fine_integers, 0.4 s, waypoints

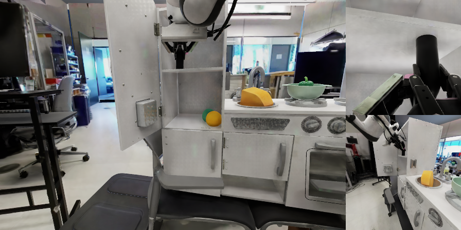R 906 144 207, 72 -23 -65, 31 95 1, 30. Camera 230 390 130, 93 -29 -23, -30 -95 -4
90574,14409,20722,3659,22593,-1476,3002

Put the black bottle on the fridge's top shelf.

91190,14186,20370,3519,22687,-1558,5553
